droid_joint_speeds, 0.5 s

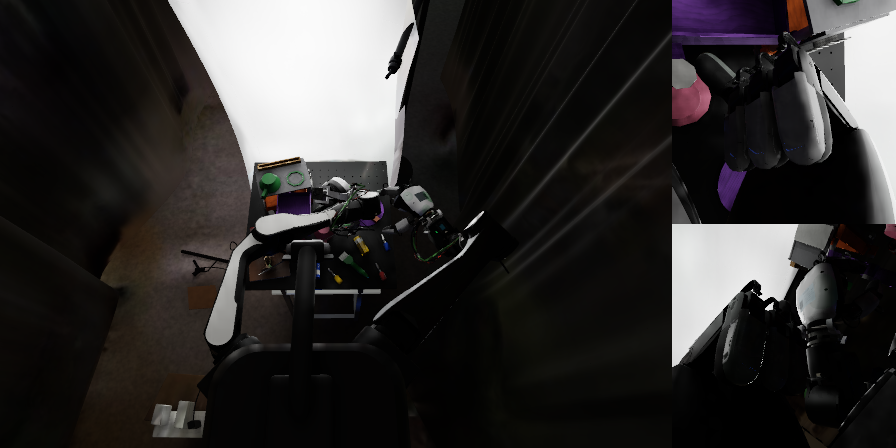R joints -76 -49 66 9 84 -18, 408 -228 135, 3 96 -29, -93 -8 -37, 95, tips 31 131 71, 33 9 80, 23 74 6, 39 72 -7, 54 70 -19. L joints 12 -129 107 56 87 39, 429 -17 99, -39 46 -80, 91 3 -42, 21, tips 36 -97 73, 35 -50 75, 19 -74 13, 34 -73 -1, 48 -73 -14. Camera -162 -47 1163, 46 -2 -89, -7 -100 -1

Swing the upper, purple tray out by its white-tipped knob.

[0.70, 0.27, -0.70, 0.88, -1.02, -1.36, 0.24, 0.003, -0.014, 0.001, 0.004, 0.015, 0.000, 0.000, 0.000, 0.000, 0.000, 0.000, 0.000, 0.000, 0.000, 0.000, -0.15, 0.40, -0.63, -0.10, 0.16, 0.01, 0.60, -0.001, -0.012, 0.003, 0.000, 0.007, 0.002, 0.000, 0.000, 0.000, 0.000, 0.000, 0.000, 0.000, 0.000, 0.000]
